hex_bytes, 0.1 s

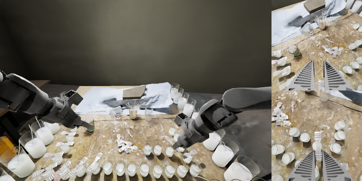R 228 562 365, -11 95 28, 89 -3 46, 22. L -240 442 397, 24 87 44, 87 0 -49, 32. Base. Camera 678, 1 50 86, 100 -1 0

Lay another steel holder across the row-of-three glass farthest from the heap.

7FA7FC81A8017FC809D43800800800800800800BA0800800800
